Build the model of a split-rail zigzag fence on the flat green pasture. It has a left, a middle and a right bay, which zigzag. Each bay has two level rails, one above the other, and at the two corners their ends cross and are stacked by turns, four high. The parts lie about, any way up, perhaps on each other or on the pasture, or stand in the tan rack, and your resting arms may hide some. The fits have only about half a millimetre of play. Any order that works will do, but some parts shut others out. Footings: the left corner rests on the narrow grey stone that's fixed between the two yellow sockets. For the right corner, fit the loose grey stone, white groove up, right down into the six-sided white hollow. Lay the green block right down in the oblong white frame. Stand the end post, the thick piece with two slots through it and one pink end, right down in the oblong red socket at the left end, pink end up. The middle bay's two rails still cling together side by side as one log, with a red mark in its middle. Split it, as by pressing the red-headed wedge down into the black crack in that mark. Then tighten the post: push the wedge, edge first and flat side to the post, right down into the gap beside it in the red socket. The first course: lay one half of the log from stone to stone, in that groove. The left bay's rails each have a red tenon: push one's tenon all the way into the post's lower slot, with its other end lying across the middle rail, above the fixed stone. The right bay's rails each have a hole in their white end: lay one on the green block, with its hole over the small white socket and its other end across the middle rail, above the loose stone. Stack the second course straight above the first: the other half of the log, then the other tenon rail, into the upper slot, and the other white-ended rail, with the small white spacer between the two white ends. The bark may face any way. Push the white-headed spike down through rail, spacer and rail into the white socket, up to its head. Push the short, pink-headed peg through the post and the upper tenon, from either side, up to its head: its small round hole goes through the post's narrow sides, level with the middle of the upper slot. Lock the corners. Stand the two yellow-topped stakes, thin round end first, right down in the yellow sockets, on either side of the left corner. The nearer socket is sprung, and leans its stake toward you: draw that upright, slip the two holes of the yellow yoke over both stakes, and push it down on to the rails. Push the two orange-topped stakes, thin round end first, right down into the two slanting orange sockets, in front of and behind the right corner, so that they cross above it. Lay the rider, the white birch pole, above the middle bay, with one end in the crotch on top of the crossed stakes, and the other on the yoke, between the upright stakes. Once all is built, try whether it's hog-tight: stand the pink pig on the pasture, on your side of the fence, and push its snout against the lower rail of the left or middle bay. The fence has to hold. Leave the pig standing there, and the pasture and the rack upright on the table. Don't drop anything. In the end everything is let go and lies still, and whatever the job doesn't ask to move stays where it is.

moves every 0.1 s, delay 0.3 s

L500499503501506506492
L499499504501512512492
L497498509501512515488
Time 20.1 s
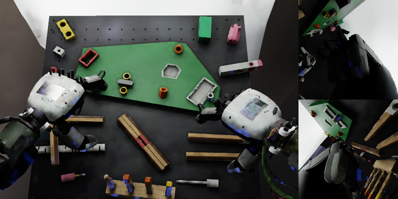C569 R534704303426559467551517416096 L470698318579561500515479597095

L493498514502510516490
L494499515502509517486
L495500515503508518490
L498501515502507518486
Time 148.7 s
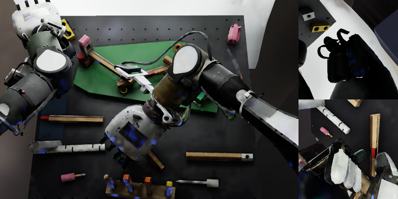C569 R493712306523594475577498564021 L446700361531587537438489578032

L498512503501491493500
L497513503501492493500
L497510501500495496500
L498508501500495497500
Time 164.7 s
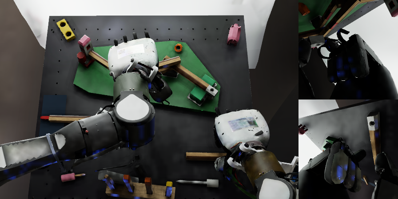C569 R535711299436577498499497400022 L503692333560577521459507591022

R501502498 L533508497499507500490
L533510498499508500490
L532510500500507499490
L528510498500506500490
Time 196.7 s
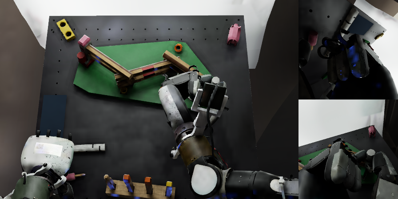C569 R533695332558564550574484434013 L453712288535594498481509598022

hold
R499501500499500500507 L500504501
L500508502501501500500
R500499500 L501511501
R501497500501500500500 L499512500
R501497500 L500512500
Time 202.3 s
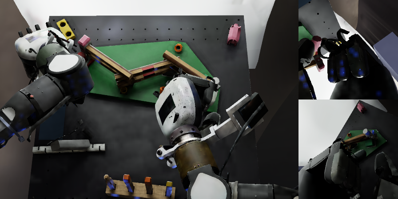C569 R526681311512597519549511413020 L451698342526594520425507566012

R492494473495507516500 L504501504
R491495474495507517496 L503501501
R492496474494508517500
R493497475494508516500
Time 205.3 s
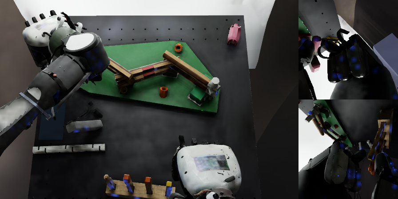C569 R510682276424564507490499400020 L454700349524594522420506559012

L507500506
L507500506
L507500505
L507499504
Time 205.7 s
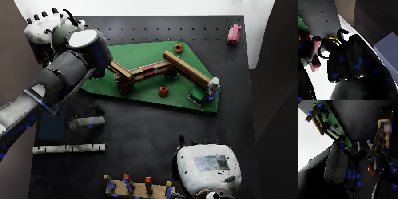C569 R510682276424564507490499400020 L454699350523595522420506559012

L507499503
L506499503
L506499503
L506499503
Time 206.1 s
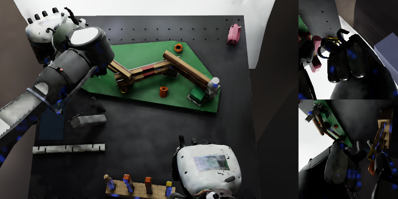C569 R510682276424564507490499400020 L454700351523595521419506558011

L503499501
L498500499
L497500499
L498500499
hold
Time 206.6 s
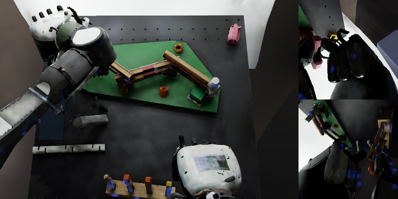C569 R510682276424564507490499400020 L457700352525594522420507560011

L500500501497500502494
L500500503495501504494
L504500506497501502494
L507500507
L505500505
L504501505
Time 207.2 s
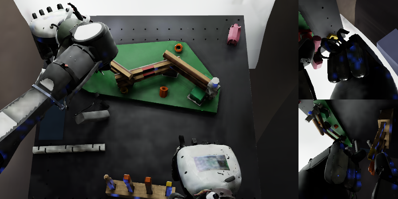C569 R510682276424564507490499400020 L456699353522596518421506560011

L504501505
L504500504
L503500502
L502501501
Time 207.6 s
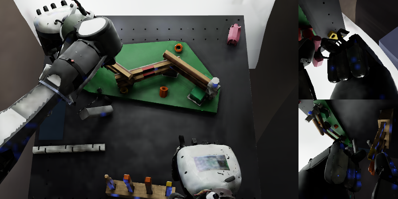C569 R510682276424564507490499400020 L458699355522596518421507561011

L502501501
L502501501
L502501501
L502501501
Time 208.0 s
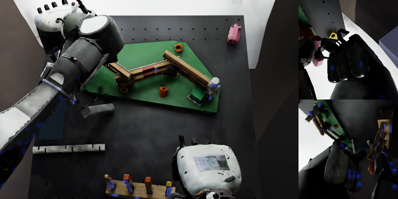C569 R510682276424564507490499400020 L458699355521596517420506560011

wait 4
R499503501
R498506501
R498509500500500500500
R497510500
R497511500
R497511500
R496511500
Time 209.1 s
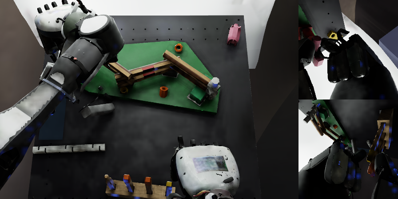C569 R510684277423564507490499401020 L458699355521596517420506560011

R497511500
R497511500
R497511500
R497511499 L499500499
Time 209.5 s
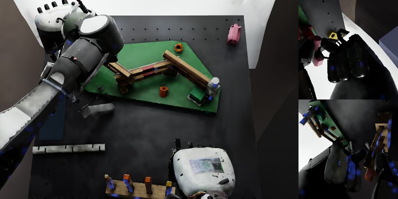C569 R509688277423564507490499401020 L458699355521596517421506560011

R496510499 L498500499500500501494
R498507500500500499481 L497500500500499501517
R499503500500500500481 L498500500500500501517
R499501500500500500491 L498499499499500501513
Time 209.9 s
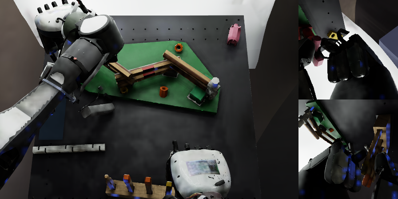C569 R508691277423564507490499401020 L458699355521596518421506560011

R500500500500500500495 L496499497499499501508
R500500500500500500495 L494500496499498501506
R500500501500500500495 L493500497499498502505
L496499498
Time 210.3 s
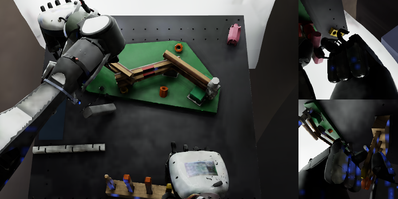C569 R507692277423564507490499401010 L460699356522596518422506562016

L497499499
R500495501 L497495500
R500490500 L497490501
R499486500 L498482501
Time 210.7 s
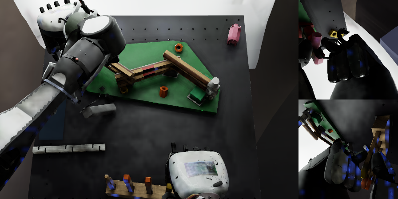C569 R507692277423564507490499401010 L459699355522596518421506561017

R499484500 L499475501
R500484500 L500482501
R500485500 L500492501
R500486500 L499498500
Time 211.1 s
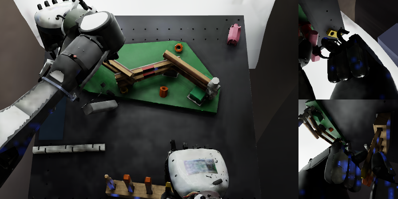C569 R507689277424564507490499401010 L458695355521596517421506561018

R499487500
R499489499
R499490499
R500491499
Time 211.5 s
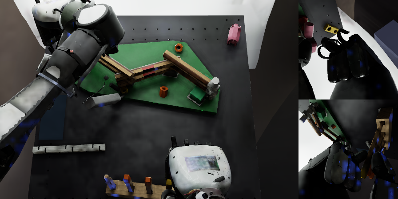C569 R507684277424564507490499401010 L459692356521596518421506561018

R500491500
R500493500
R500496499
R500498498
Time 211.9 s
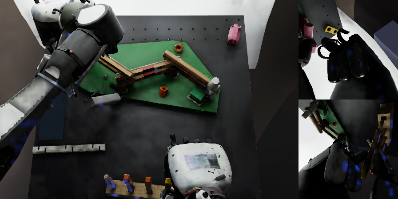C569 R507681277423564507490499401010 L459692356521596518421506561018

hold
hold
hold
R499492511 L502493491501508498500
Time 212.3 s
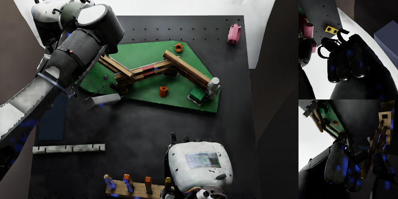C569 R507680277423564507490499401010 L459692356521596518421506561018

R496485523500498500495 L504487481502516496500
R492482535500498501495 L503485473502517495500
R490484540 L501485469502515496500
R490488537 L501488470502512497500
R488491535500499501495 L502489467502512497500
R486492534 L505490465502512496500
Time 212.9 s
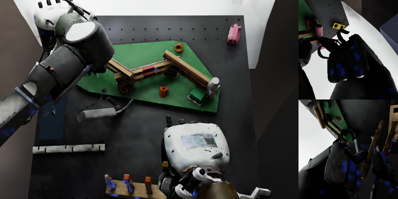C569 R506676283424565504494498400010 L461689349527595515432508573018

R485492535499498501495 L506490463502513496500
R489495523 L502493476502508498500
R489496523 L502493476502507498500
R488496527 L505493470502509497500
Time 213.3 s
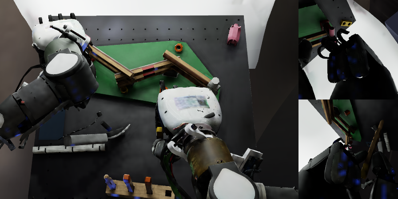C569 R503673297424565504493498400010 L463685337533594511445509583018

R485495533500499501495 L508492463501511497500
R489495523 L505495475501507498500
R489496522500499500495 L505495476501507497505
R487497527499498500495 L507494470502509497505
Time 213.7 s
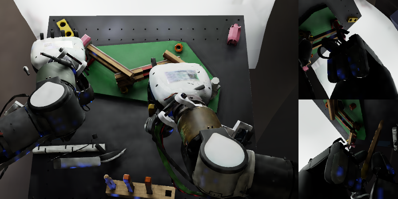C569 R500671306424565502495496400010 L464683326536593509456508590018

R483496533 L508493463502511497500
R488497523 L506496475501508498500
R488497522500499501495 L505497476501507497500
R486499527 L507496471502510497500
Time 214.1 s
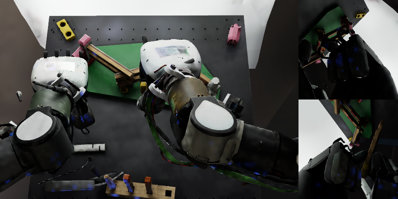C569 R497670316424565500496496400010 L466681315540591506467508594018

R483498534500498500495 L509496463502512497500
R488498522 L506498474501508498500
R487500521 L506499475501508498500
R486502522499498501495 L508500473502510498500
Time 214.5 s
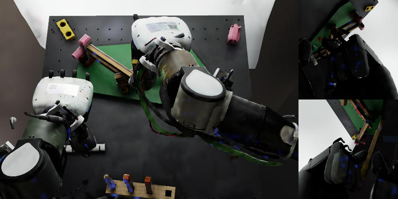C569 R493669328424565499498496400010 L470679302545589501482507598019

R486501524 L508501471501511498500
R490501518 L506502478500508498500
R491502513500499500495 L504502484501507498500
R492504510 L504503487501507498500
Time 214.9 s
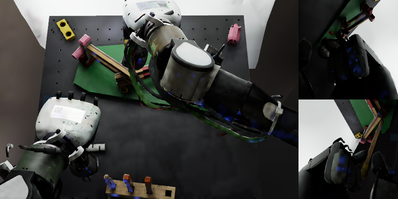C569 R489668336424565498499496400010 L473679294546589498493505600019

R493504509 L505504487500506498500
R494503507499499500495 L504503489500505499500
R495502504 L502502493500503500500
R496502503 L502502495500504499500
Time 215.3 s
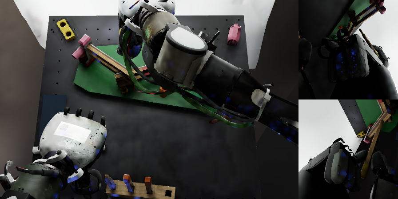C569 R487669342423564497500496400010 L475679286549587493506504600019

R496502503 L503504496501505498500
R496502504 L503505495501505498500
R496502504 L503506494500506500500
R496502503 L503504494500505500500
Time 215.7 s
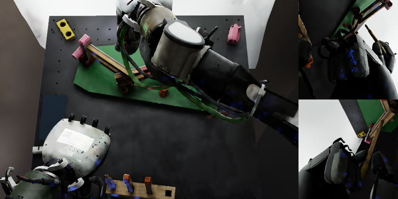C569 R486670344423564497501495400010 L477680284549586491512503599019

R497502501 L502502497
R498501500
hold
hold
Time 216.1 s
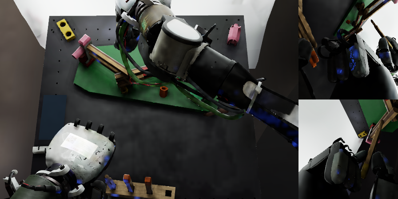C569 R485670346423564497501495400010 L478682282550586489518502598019

R498500500
hold
hold
hold
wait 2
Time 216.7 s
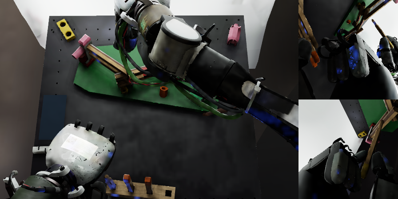C569 R485670346423564496501495400010 L478682282550586489519502598019

R499507499
R499513499
R499518498
R499518498
R499517499
R499517500
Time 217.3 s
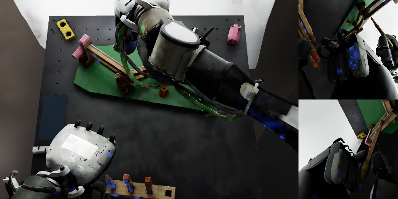C569 R485673346423564496501495400010 L478682282550586488519502598019

R499517499
R500517500
R501517500
R500517500
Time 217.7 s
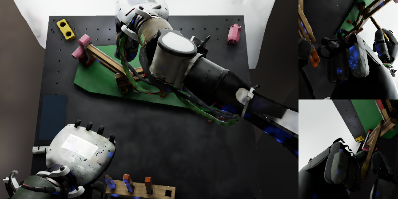C569 R485680346423564496501495400010 L478682282550586488519502598019

R500513500
R500509500
R500508500
R500509500
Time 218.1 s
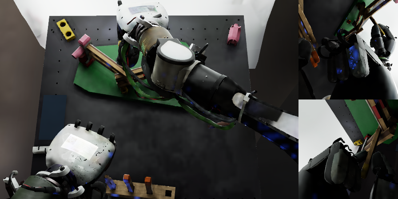C569 R485686346424564496501495400010 L478682282550586488519502598019

R500508499
R500507499
R500507499
R501508499
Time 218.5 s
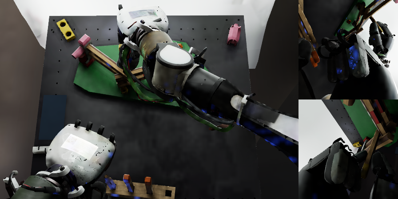C569 R485690346424564496501495400010 L478682282550586488519502598019

R501508499
R501507500
R501504500
R501502500
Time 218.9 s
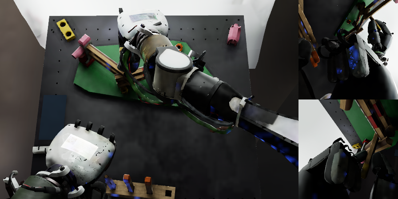C569 R485692346424564496501495400010 L478682282550586488519502598019

R501502499
R501502499
R500502499
R500502499
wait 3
L500503500
L501507500
L501510499500499501500
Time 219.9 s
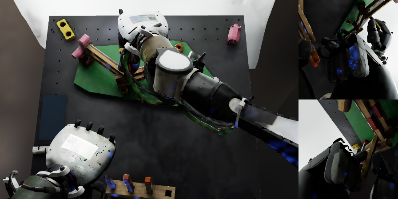C569 R485693346423564496501496400010 L478682282550586488519502598019

L502510499
L502511498
L503511498
L502512499
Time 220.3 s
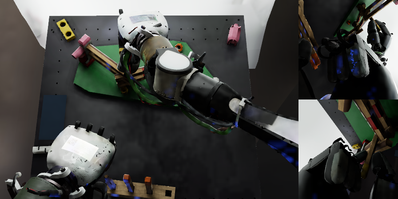C569 R484693346423564496501496400010 L478684282550586490517502598019

L502512499
R500499500 L502512499
R500497501 L501512499
R500497501 L502512499
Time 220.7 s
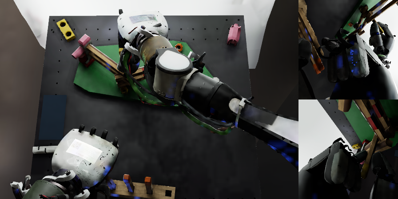C569 R484693346423564496501496400010 L479687281550586490517502598019

R499497501 L502512499
R500497501500500501517 L501508499500501501478
R500497501500500501517 L501504499500501501478
R500497501500500501512 L500501500500500500489
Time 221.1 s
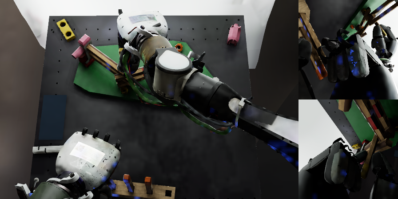C569 R484693346424564496502496400010 L479691281550586490517502598019

R500496502501500501507
R499495502501500501506
R499496501501500501505
R499498501501500501505
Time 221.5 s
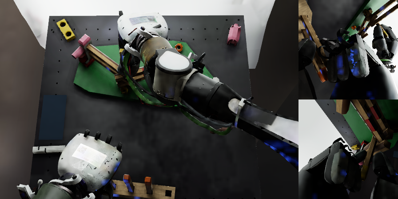C569 R485694345424564495502495400014 L480693281549586489518502598009

R500493501500500500505 L500495500
R499489501 L500489500
R499480502 L501485500
R500476501 L501482502
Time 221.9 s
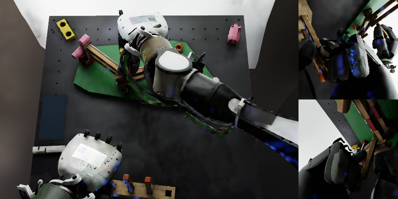C569 R484693345424564495502495400016 L480693281549586489518502598009

R500483501 L501488502
R501492501 L502493501
L501497500
L501498500
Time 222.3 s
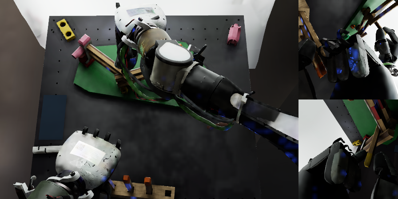C569 R484686346423564495502495400016 L479689281549587489518503598009

L501498500
L501498500
hold
hold
hold
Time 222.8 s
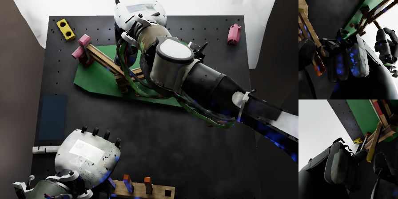C569 R484685346423564495502495400016 L479688281549586489518502598009

hold
R504493500498503505505 L500495500
R508485499495505509505 L500489500
R514480497492507512506 L501486500
R517475496492508513506 L501485501
R516474490492508513507 L500485501502500501496
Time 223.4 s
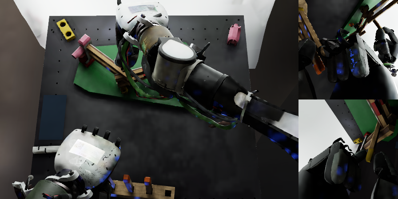C569 R484684345421561495500493400017 L479687281549587489518502598009

R515475486492508514506 L499484502503501502496
R512476482492508514507 L497487504507505507496
R510477480491508513507 L496490506511507511496
R505477479491508513507 L495493506511508513496
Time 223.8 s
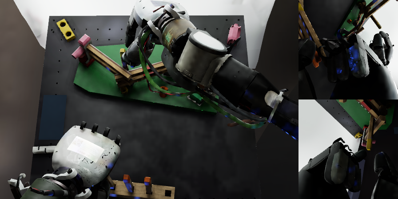C569 R489675341411545498493481402019 L480682281547588490519501598009

R501477479492508513506 L495495505511509514496
R497481480493507512505 L496494506511509514496
R495484482493506511500 L495495506510508515496
R494488487494505509500 L494496507509507515496
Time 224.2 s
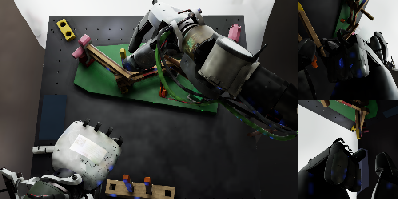C569 R491667334404527504487467407022 L477678284532595500529491595009

R493491491495504507500 L494496508509507515496
R494494494496503506500 L493497509509507516496
R495495496497502505500 L493497509509507517496
R497497498 L493498509508507517496
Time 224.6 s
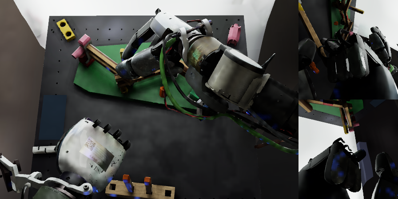C569 R488661328401513511485456412022 L474674288512598513542483589009

L493499510508506517496
L493499511507506517496
L492499512507505517496
L492499513507505517496
